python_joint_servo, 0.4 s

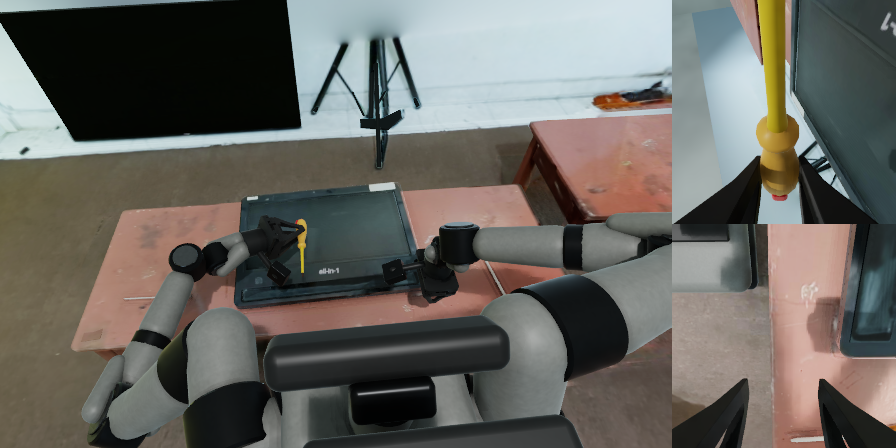R joints -70 67 -89 -132 8 53 -48, 297 -187 129, -2 0 -100, 100 -2 -2, 44. L joints 1 50 -2 -119 -53 -50 -15, 451 91 188, 41 -85 -33, 1 36 -93, 23. Camera -107 39 893, 63 -4 -78, -10 -99 -3
right.servo_j([-1.220, 1.172, -1.549, -2.295, 0.134, 0.925, -0.833])
right.gripper.move(0.044)
left.servo_j([0.024, 0.868, -0.033, -2.074, -0.930, -0.879, -0.264])
left.gripper.move(0.023)

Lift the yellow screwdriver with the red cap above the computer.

right.gripper.move(0.045)
left.servo_j([0.030, 0.866, -0.029, -2.078, -0.928, -0.851, -0.258])
left.gripper.move(0.000)
